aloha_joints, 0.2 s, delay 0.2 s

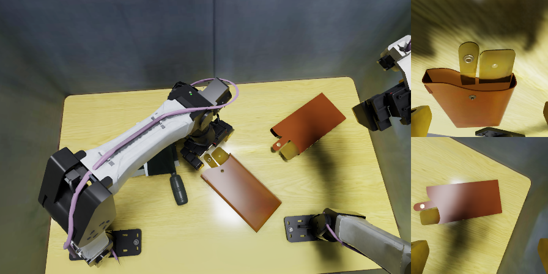R joints -12 76 97 -84 -5 -37, 269 -350 299, 46 0 -89, 40 -89 21, 93. L joints -46 117 94 -65 20 -89, 234 -14 75, -24 -26 -94, 68 -73 3, 93. Camera 94 17 697, 28 -2 -96, -7 -100 0
[-0.797, 2.050, 1.635, -1.135, 0.357, -1.547, 0.99, -0.204, 1.325, 1.691, -1.468, -0.092, -0.651, 0.99]

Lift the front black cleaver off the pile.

[-0.805, 1.814, 1.446, -1.218, 0.218, -1.322, 0.82, -0.204, 1.325, 1.691, -1.468, -0.092, -0.651, 1.00]
